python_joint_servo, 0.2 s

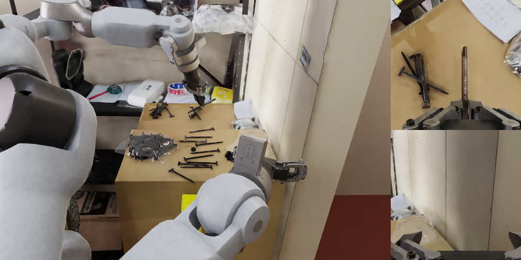R joints -104 58 70 133 43 -32 -22, 425 -334 198, 93 28 -24, 28 -96 -1, 102. L joints -22 -61 65 -75 -149 32 -67, 672 113 85, 41 3 -91, 6 -100 0, 8. Camera -141 -630 595, 63 60 -49, 69 -72 1
right.servo_j([-1.817, 1.006, 1.219, 2.329, 0.746, -0.563, -0.391])
right.gripper.move(0.102)
left.servo_j([-0.381, -1.062, 1.143, -1.303, -2.596, 0.557, -1.166])
left.gripper.move(0.008)

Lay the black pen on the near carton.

left.servo_j([-0.405, -1.022, 1.135, -1.419, -2.626, 0.542, -1.207])
left.gripper.move(0.000)
